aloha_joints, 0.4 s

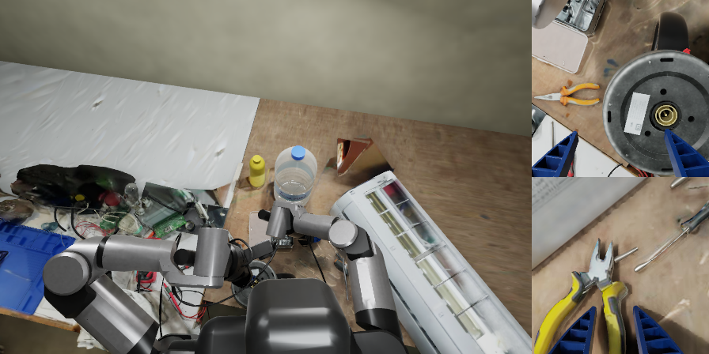R joints -86 -23 99 -64 -73 89 83, 412 -199 15, 5 -61 -79, -96 20 -21, 30. L joints -111 74 -73 -141 -74 -71 -117, 242 74 264, 15 -22 -96, -92 -40 -5, 69. Camera 50 13 1150, 49 -1 -87, -3 -100 -1
[-1.939, 1.299, -1.278, -2.464, -1.300, -1.235, -2.047, 0.68, -1.505, -0.398, 1.731, -1.116, -1.276, 1.555, 1.440, 0.30]

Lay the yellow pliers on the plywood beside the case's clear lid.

[-1.940, 1.298, -1.277, -2.463, -1.299, -1.236, -2.047, 0.69, -1.504, -0.395, 1.729, -1.106, -1.279, 1.557, 1.439, 0.00]
